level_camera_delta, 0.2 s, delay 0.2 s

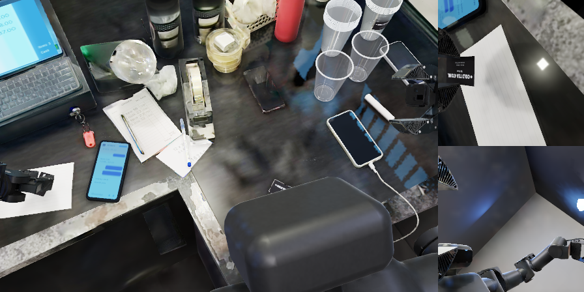R 295 609 410, -89 -37 -27, -1 60 -80, 68. L -399 912 409, 14 87 48, -96 0 28, 32. Camera 981, 0 88 48, 100 0 0

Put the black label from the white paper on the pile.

R500500500500500500501 L550487499500511500494
